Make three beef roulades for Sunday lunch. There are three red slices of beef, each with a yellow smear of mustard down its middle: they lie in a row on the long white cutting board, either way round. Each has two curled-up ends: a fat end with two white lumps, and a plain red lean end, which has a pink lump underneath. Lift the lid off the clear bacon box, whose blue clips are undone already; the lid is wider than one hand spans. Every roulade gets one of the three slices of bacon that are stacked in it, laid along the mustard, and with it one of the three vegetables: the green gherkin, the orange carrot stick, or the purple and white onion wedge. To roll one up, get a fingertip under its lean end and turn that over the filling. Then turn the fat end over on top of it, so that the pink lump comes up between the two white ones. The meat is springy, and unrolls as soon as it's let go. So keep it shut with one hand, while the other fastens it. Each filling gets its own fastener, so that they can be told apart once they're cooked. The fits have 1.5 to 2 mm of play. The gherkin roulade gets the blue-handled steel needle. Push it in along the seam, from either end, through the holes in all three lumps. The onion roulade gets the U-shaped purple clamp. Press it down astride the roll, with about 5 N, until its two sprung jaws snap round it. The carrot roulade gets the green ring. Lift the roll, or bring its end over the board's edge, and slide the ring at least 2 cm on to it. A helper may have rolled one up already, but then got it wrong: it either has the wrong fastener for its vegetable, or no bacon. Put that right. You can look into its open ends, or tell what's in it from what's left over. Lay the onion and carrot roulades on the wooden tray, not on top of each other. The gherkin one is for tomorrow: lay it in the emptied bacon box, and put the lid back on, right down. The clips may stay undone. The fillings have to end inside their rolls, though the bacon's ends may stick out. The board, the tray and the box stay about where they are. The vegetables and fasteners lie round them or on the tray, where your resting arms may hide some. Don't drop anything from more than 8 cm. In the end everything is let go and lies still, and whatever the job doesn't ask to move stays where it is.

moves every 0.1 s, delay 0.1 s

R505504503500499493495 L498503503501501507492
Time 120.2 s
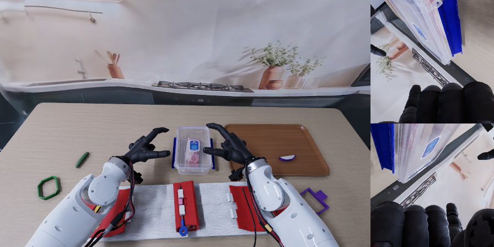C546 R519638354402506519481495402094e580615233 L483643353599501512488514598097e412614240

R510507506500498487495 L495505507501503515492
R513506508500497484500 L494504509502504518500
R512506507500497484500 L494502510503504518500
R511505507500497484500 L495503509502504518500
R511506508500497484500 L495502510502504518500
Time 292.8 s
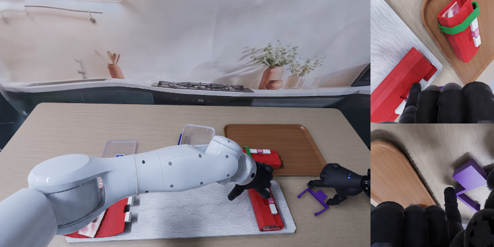C546 R620670324486598484550493414051e617571245 L549653325486599507598513513092e446586288

R500504498
R499503497
R499503497
R499503497
R500503497
R500503497
R500503497
R500503497
R500503497
R500503498
R499503498
R499502498
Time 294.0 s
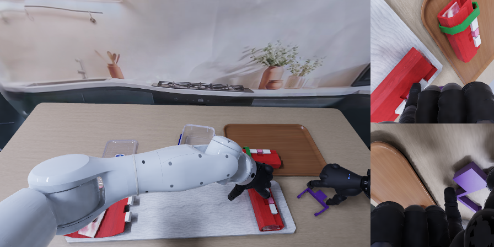C546 R620671324486598484550493414051e617572245 L549653325486599507598513513092e446586288

hold
hold
hold
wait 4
R500501499501499500463
R499502499501498500463
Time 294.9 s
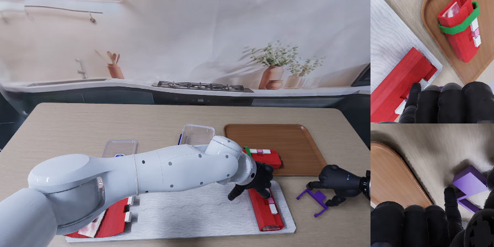C546 R619671324486598484551493414040e617572245 L549653325486599507598513513092e446586288

R498503498500498500486
R498504498500498500491
R498504498500498500491
R498503498499499500491
R499503498
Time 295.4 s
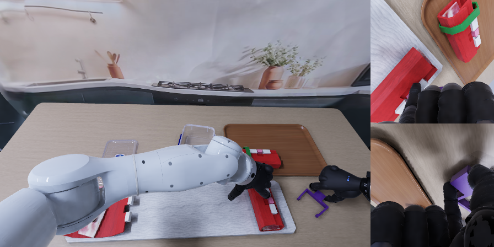C546 R619671324486598485553494415026e617572245 L549653325486599507598513513092e446586288

R499503498
R498500496499504500490
R498497493499509500490
R497498489500514500490
R498499488500517500490
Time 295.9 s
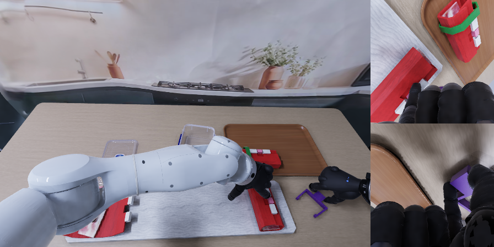C546 R619671322484598485544493411026e618570242 L549653325486599507598513513092e446586288

R497500486499518500490
R497499487500518500490
R497499487500518500490
R497500486500518500490
R497500490499510500490
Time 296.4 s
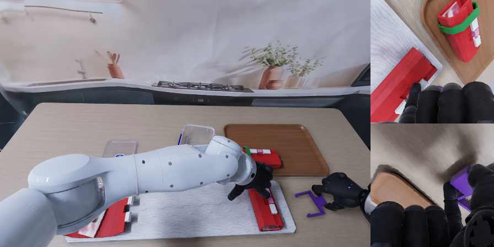C546 R618671317480598493508494400026e622561233 L549653325486599507598513513092e446586288

R497501491499508500490
R499499494500511500490
R498500492500512500490
R498502493500510500490
R498504494500509500490
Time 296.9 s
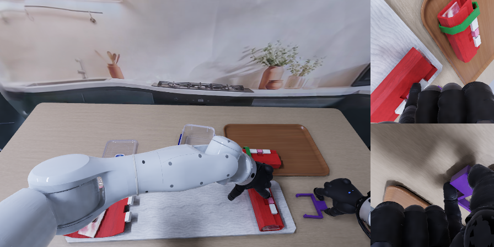C546 R617671313479598496490494401026e623558231 L549653325486599507598513513092e446586288

R499504495500507500490
R500503496500503500490
R500503496
R500503496
R500503496
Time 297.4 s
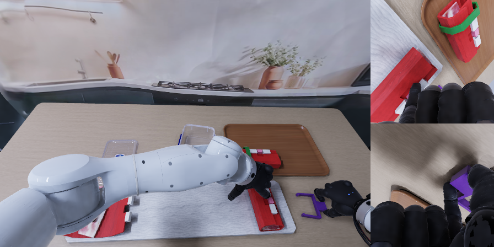C546 R617671313479598498484495401026e623557231 L549653325486599507598513513092e446586288

R500503496
R500503497
R500502497
R500502497
R500502497
R500502497
R500502497
R500502497
R500502497
R500502498
R500502498
R500502498
R502501498499500500529
R503499497499500500529
R503498499500500506517
R502498503503499513500
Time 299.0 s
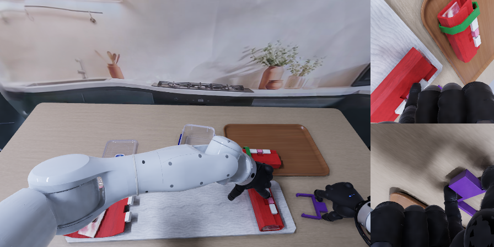C546 R617671311475597497485493401046e623558231 L549653325486599507598513513092e446586288

R502499504504498516500
R503499505504499517500
R503499506504499518500
R503500506505499518500
R503500506505499518500
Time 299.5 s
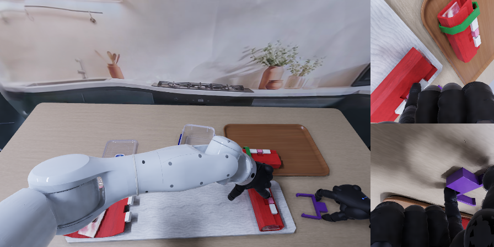C546 R616671311448585500490494401046e621563232 L549653325486599507598513513092e446586288

R503501505504499518500
R502502506503500513500
R500503506503500509500
R498501505503500505500
R501500504
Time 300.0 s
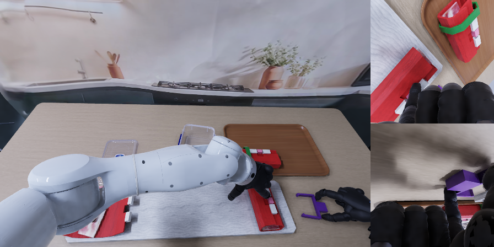C546 R616673312428570503493497400046e618575236 L549653325486599507598513513092e446586288

R501498503
R501498503
R501498504
R501498504
R501498503
R501498503
R501498504
R501498504
R501498503
R501498503
R501498504
R501499503500500499464
R501499503500500499464
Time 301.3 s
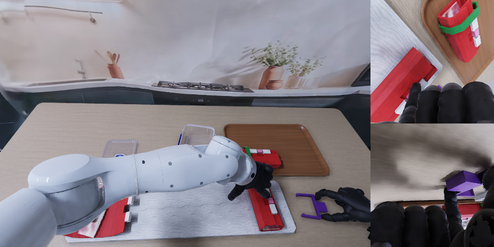C546 R615672313427569504493498400031e617576237 L549653325486599507598513513092e446586288

R502500501500500499484
R502499502501501499492
R502499503501501499492
R501499502500500499492
R501499502
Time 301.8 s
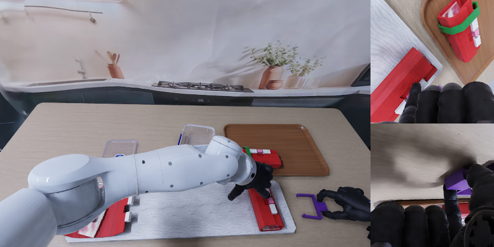C546 R615672313428569504492497400026e618575237 L549653325486599507598513513092e446586288

R501499502
R501492502
R501484502
R502478504
R502476505
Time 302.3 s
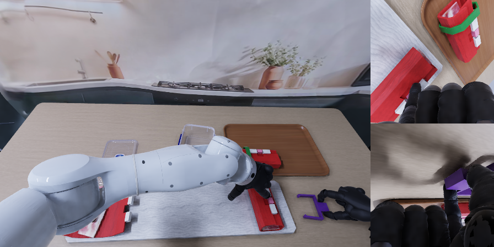C546 R615670311428570502493495400026e619572236 L549653325486599507598513513092e446586288

R501483506
R501490506
R500495505
R501495506
R501496504
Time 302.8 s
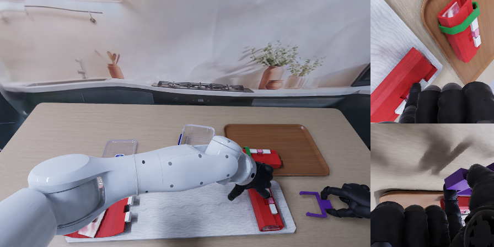C546 R615666312428570502493496400026e620568234 L549653325486599507598513513092e446586288

R501496504
R501497504
R501497504
R500497503
R500497503
R500497503
R501497503
R501497503
R501497503
R501497503
R501498503
R501498503
R500499502
R499499502
hold
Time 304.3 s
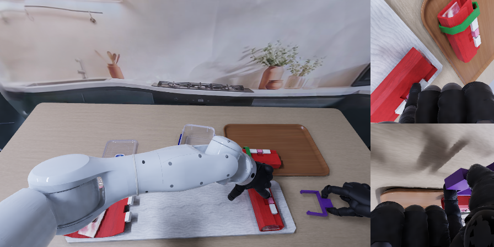C546 R616665313428570503492497400026e621567234 L549653325486599507598513513092e446586288

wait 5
R495493499505495496490
R490486498509491491490
R488482497510489490490
R488481496510488489490
R488481497511489489490
R488480498511489490490
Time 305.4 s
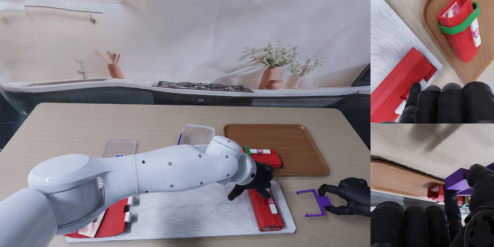C546 R610657312442581504513514402026e622560231 L549653325486599507598513513092e446586288

R488481497510489490490
R489481497510489489490
R488481497511488489490
R488481497511488490490
R488481498510489490490
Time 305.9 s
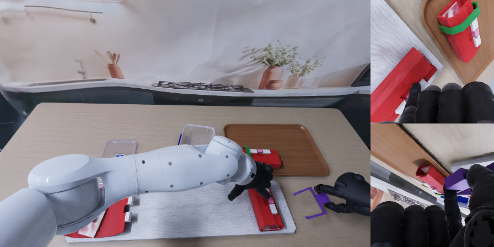C546 R603649311457590510537527411026e623552228 L549653325486599507598513513092e446586288

R489481498510489489490
R488481498511489489490
R488482497511489489490
R487483496510489489490
R488483497510489489490
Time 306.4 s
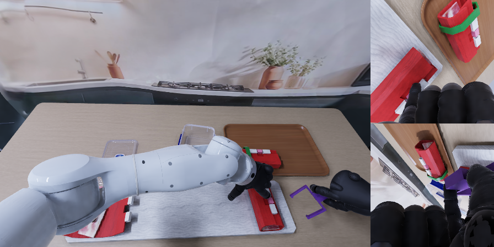C546 R597641309471594519558533425026e623546226 L549653325486599507598513513092e446586288

R487485497510488489490
R486487497511488489490
R484489497511489490490
R483491496510489490490
R482494496510489489490
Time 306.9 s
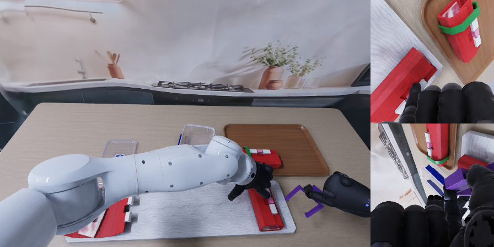C546 R589635308486593533580531448026e623540224 L549653325486599507598513513092e446586288

R482495496510489489490
R480497495510489490490
R480498495511489490490
R480500495510489489490
R480500494510489489490
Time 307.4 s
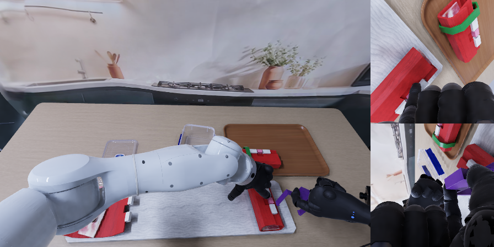C546 R580633306495588548592522469026e622538223 L549653325486599507598513513092e446586288

R479501495510489490490
R480503495510489490490
R488502497506493494490
R488502497504494495490
R489504497506493494490
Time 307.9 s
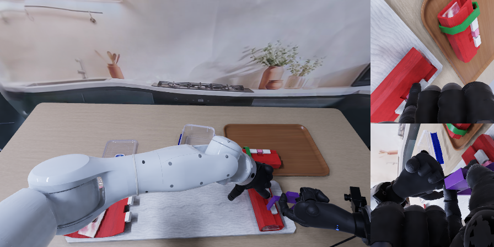C546 R571634304499580560599510488026e622538223 L549653325486599507598513513092e446586288

R487504496506494495490
R492503497503496497490
R494504497502497497490
R495506497502497497490
R494506497502497497490
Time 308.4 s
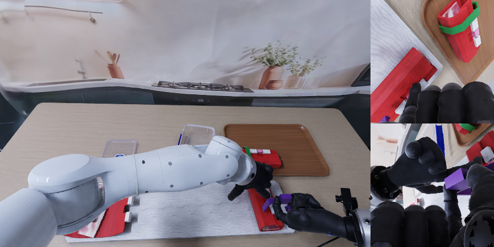C546 R567635304500574567600502498026e622539224 L549653325486599507598513513092e446586288

R494507497502497497490
R494507497502497497490
R495505497501498498490
R498503497
R500502498
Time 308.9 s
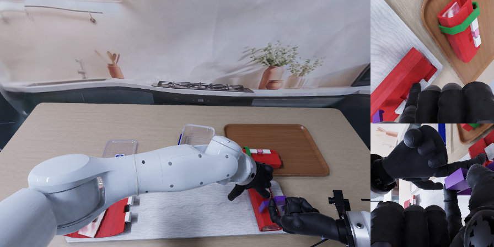C546 R564637303500572570600498502026e623541224 L549653325486599507598513513092e446586288

R501503498
R501503498
R501502498
R501502498
R501502498
R501502498
R501502498
R501502499
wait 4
R499505499
R499509498500501499490
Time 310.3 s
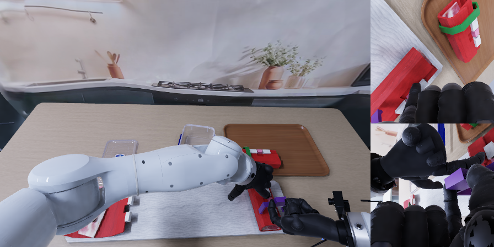C546 R564638303500572569600497502026e623542225 L549653325486599507598513513093e446586288

R499511498
R499511498
R500512499
R500513500
R500514500
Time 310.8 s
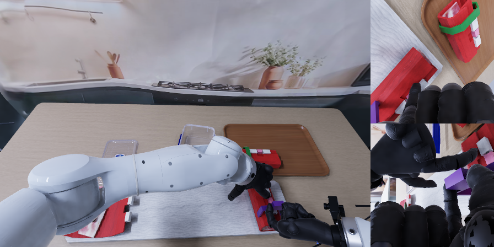C546 R564644302501572570600497501026e623545226 L549653325486599507598513513093e446586288

R501516499
R501516498
R500513499
R500510500
R500506500
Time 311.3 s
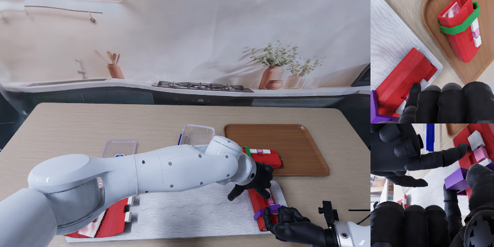C546 R564650302502572569600497501025e623550228 L548653325485599507598514513093e446586288

R500505500
R500506500
R500508500
R500508500
R500504500
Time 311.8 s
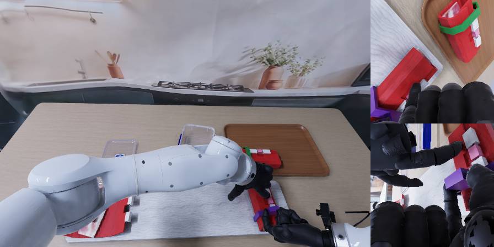C546 R564653302501572569600497501025e623552229 L548653325485599507598514513093e446586288

hold
hold
hold
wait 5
R500501499500500500540 L495490500
R500501499500500500540 L489479500
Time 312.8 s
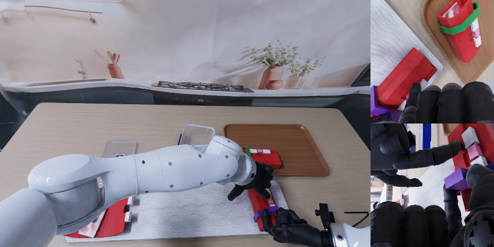C546 R564654302502572570600497501034e623552228 L547653325485599507598514513093e444586288

R500487492500500500540 L481479501
R502477483498500499537 L478482501
R502483485498500499525 L484490500
R499482496496499500508 L484490500
R499480500491499500500 L479489499
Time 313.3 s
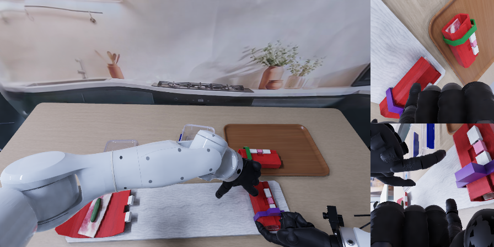C546 R564648298502574567600497501084e623546226 L538648324484598507598515513093e435585289

R498482513488499500500 L472489501
R498491523485499500500 L472488501
R496495529484499501500 L473487500
R496496530485499501500 L473488500
R496497530485499501500 L485491500
